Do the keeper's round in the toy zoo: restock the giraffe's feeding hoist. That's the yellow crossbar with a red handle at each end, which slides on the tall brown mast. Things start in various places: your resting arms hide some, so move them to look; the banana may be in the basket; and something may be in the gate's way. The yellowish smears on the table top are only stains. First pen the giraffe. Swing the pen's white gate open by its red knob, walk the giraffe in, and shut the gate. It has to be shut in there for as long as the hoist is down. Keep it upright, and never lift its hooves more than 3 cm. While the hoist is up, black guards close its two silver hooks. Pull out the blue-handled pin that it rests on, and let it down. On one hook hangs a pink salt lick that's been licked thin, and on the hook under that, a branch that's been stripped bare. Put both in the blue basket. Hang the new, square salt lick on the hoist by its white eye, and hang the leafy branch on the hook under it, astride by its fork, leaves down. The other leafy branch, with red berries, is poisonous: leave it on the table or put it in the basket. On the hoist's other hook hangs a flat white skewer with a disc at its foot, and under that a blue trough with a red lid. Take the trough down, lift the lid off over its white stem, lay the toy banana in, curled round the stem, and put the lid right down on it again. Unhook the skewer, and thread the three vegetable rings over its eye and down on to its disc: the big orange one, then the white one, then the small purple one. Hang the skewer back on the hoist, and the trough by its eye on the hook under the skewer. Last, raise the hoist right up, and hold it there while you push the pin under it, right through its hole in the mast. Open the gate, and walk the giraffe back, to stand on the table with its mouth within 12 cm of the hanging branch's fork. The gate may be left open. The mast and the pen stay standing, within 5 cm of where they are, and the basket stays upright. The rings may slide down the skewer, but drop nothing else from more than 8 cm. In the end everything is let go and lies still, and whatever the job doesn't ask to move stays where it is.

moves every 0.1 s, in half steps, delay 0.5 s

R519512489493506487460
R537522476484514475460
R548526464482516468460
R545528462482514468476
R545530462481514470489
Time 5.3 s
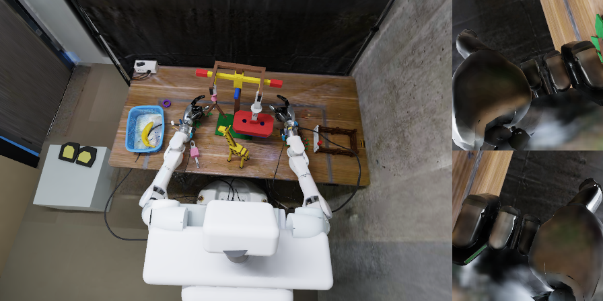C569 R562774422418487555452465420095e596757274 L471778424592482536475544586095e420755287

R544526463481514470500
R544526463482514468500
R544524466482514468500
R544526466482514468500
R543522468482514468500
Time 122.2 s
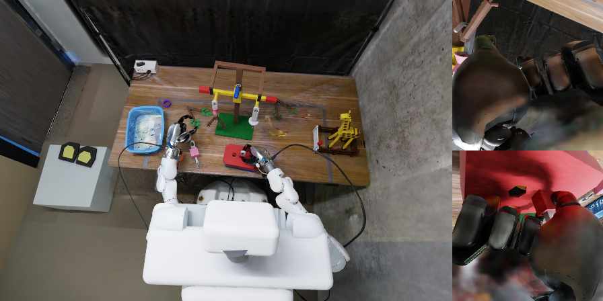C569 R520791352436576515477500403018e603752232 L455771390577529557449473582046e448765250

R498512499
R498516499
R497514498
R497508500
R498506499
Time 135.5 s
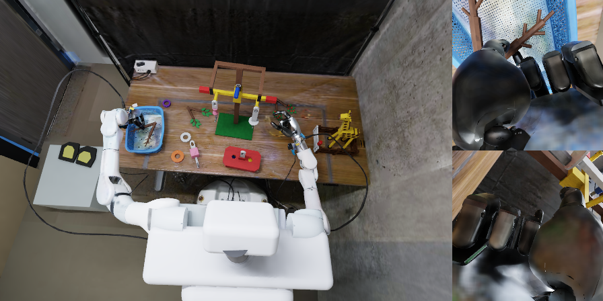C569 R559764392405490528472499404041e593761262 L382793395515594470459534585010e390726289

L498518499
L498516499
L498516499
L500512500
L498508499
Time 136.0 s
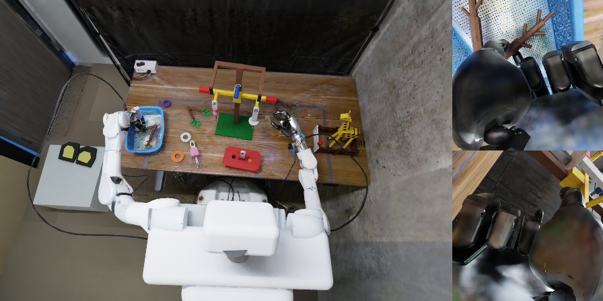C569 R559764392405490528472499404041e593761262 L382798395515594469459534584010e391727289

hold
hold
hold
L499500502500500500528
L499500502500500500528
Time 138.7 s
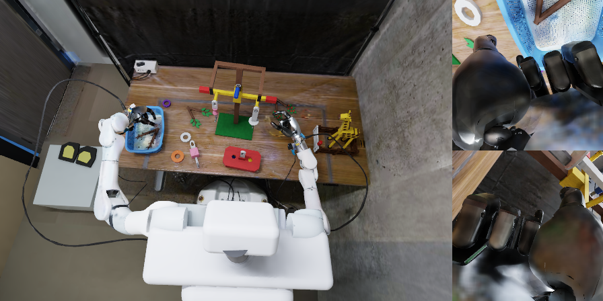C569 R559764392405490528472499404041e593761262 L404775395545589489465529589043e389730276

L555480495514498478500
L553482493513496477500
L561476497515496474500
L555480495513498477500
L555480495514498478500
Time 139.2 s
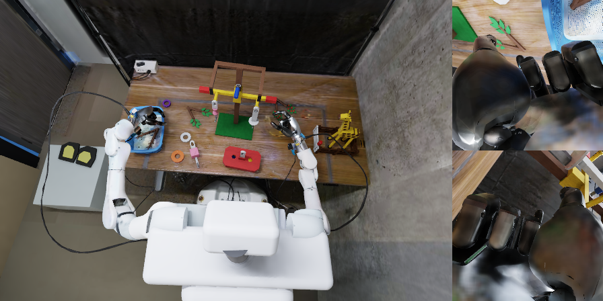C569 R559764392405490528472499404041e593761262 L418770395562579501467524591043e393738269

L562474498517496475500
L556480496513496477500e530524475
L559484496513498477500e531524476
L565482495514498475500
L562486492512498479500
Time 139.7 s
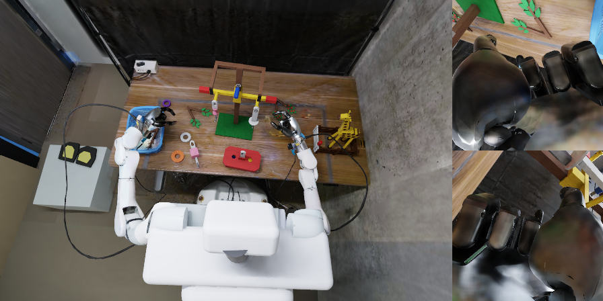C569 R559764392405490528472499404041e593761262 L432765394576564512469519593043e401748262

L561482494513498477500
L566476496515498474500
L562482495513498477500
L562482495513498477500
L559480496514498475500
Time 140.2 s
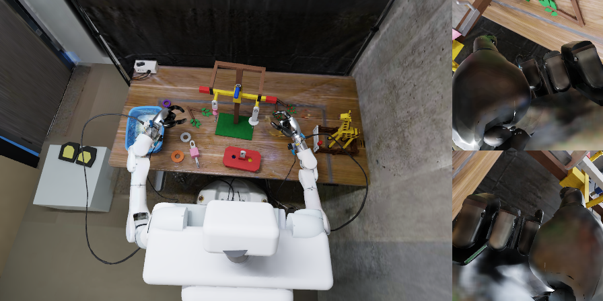C569 R559764392405490528472499404041e593761262 L446759394587545522469513594043e410755257

L559484496513500477500
L535496497507500488500
L530496498505498491500
L526492500506498489500
L532494497507500488500
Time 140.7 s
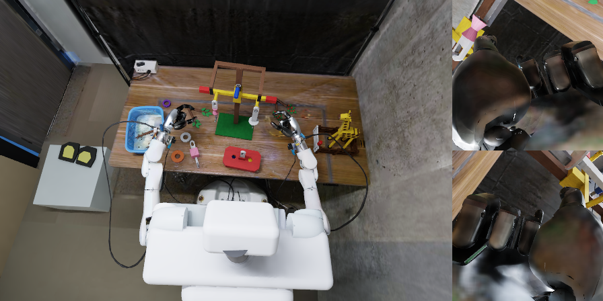C569 R559764392405490528472499404042e593761262 L460752393593524529468506595043e422760254

L524496498505500491500
L520496500503500492500
L517494501503500492500
L517494501503500492500
L517494501504498495500
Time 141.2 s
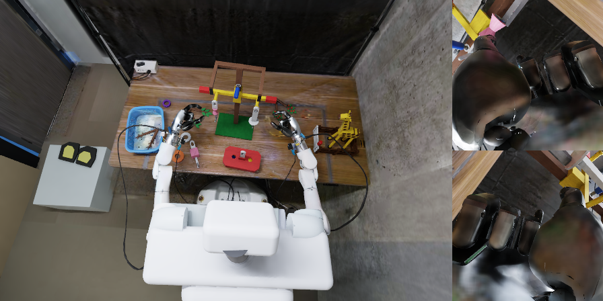C569 R559764392405490528472499404042e593761262 L468750393594510532468503595043e429763253

L516494500504498495500
L511496499
L506500499
hold
hold
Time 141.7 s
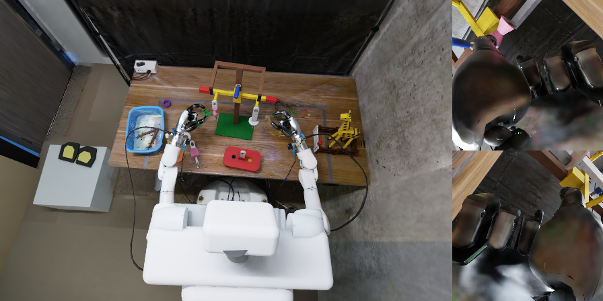C569 R559764392405490528472499404042e593761262 L472749393594503533467502594043e433764253

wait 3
L521500509
L542500515497500500500
L549498515
L541494512497500500500
L533494510
L527494508
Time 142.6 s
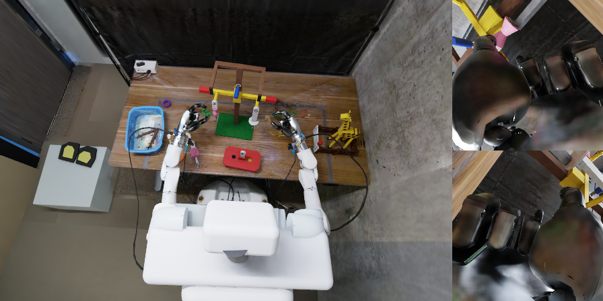C569 R559764392405490528472499404042e593761262 L475748393594501533467501594043e435764253

L515494504501500498460
L506496502501500498460
L500500503500500500484
L502500501500500500491
L500500500500500500491
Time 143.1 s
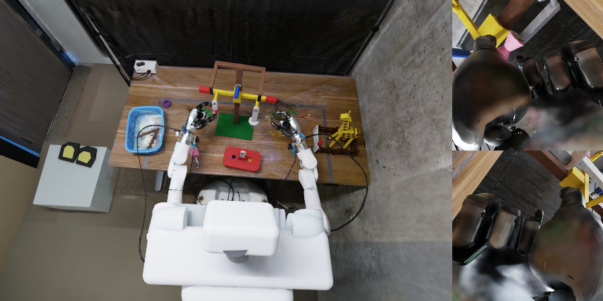C569 R559764392405490528472499404042e593761262 L484749396594503534466504594043e439765255

L500500500500500500491
L500492500
L500484500
L499480492
L498482483
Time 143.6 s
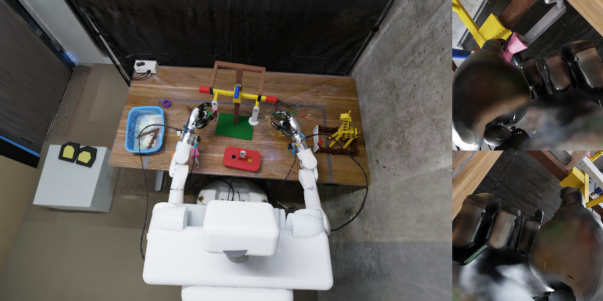C569 R559764392405490528472499404042e593761262 L485748396594502534466503594013e440765255

L494486478
L493488477
L491486473
L492488471
L493492479
L494496482
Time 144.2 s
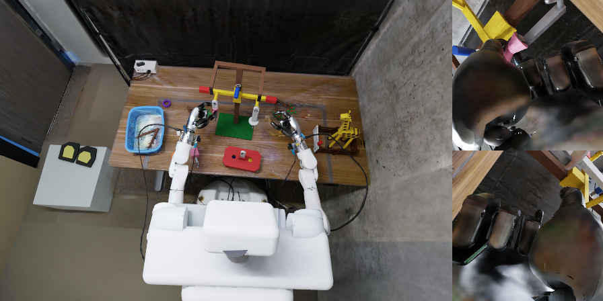C569 R559764392405490528472499404042e593761262 L485745395594502534466503594013e440765254

L494498482
L494498482
L495498483
L495496483
L495496483
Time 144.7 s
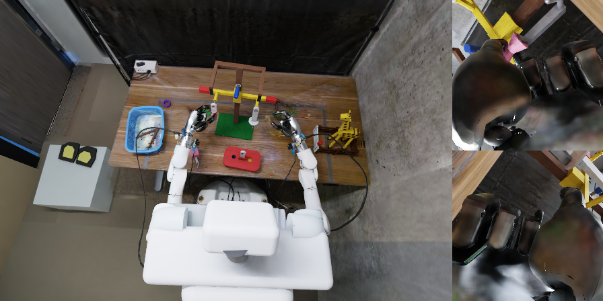C569 R559764392405490528472499404042e593761262 L484743389594502534466503594013e439764248

L495498486
L496498492
L498498496
L498496499
L498496499
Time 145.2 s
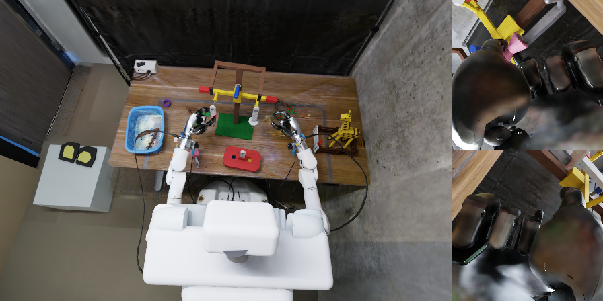C569 R559764392405490528472499404042e593761262 L483743385594502534466503594013e439764245

L498496499
L498496499
hold
hold
hold
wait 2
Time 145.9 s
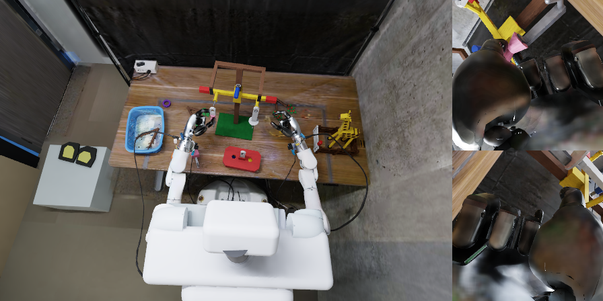C569 R559764392405490528472499404042e593761262 L483743384594502534466503594013e438763243

L472510501493500509491
L444522504486500517491
L424524506484498520491
L446514504489498514491
L448514502490500515491
L442520503486502517491
L423526508483498522491
L448512508490498515491
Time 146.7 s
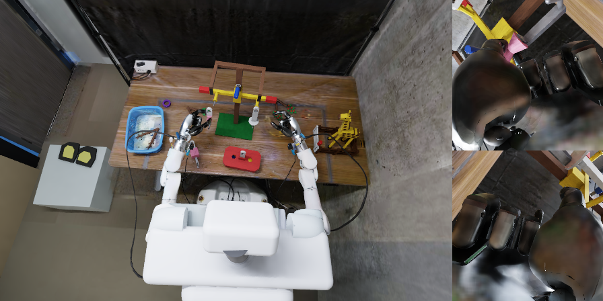C569 R559764392404490528472499404042e593761262 L477745384594511533466507594013e434762243

L450508509492498517491
L443518508488500519491
L427522512486500522491
L426524516483500522491e437472529
L425524518482498524491
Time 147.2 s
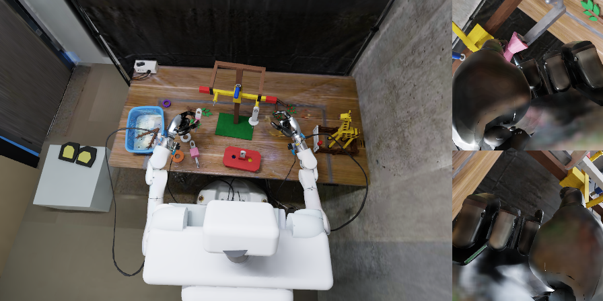C569 R559764392404490528472499404042e593761262 L462751385591528530465514593013e424760245

L431522517484498523491
L432522518484498523491
L430526519482500524491
L434522519483500522491
L432522523484498523491
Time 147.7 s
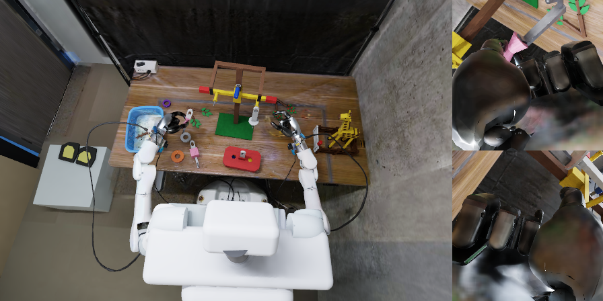C569 R559764392404490528472499404042e593761262 L448757386585546525463520591013e412755249

L432524523483498525491
L440524522483500522491
L441524520483500522491
L437528522482500524491
L440526522484500520491
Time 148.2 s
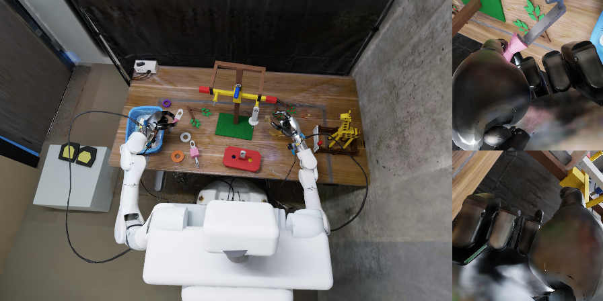C569 R559764392404490528472499404042e593761262 L432764390574565516458526587013e400747257

L440524522484500520491
L437528522482500524491
L440524522483500522491
L440524522483498522491
L434526522482498524491
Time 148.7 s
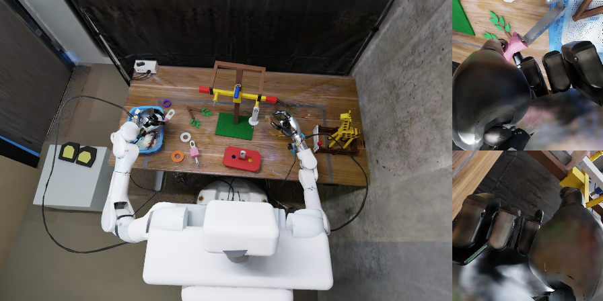C569 R559764392404490528472499404042e593761262 L417770394560580505453531583013e392737268

L440524522483500522491
L440522522484500520491
L437524522483500522491
L441522520484500520491
L454534520486500517491
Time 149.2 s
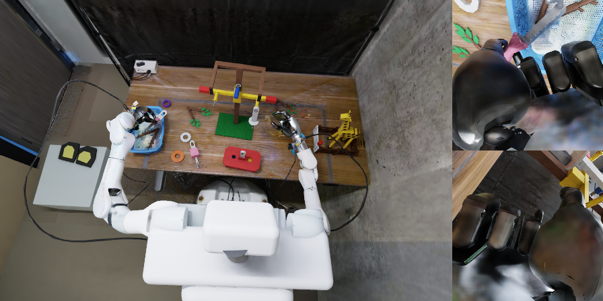C569 R559764392404490528472499404042e593761262 L403778398545589492446534577013e388727279

L461550518489500514491
L477544510491500508491
L488544506
L493546505
L497552500
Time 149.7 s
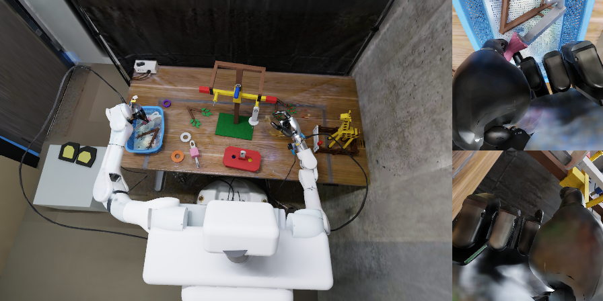C569 R559764392404490528472499404042e593761262 L388785402527594478440534572013e389722291

L498544496
L498530496e500500500
L497524498
L491522498
L492518501
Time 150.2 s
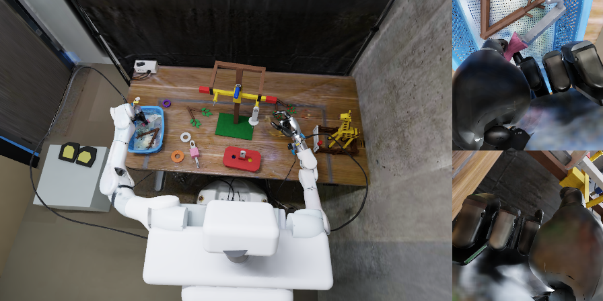C569 R559764392404490528472499404042e593761262 L384796404523594474439534571013e392724297

L497516500
L499516502
L497516500
L497516500
L497512500
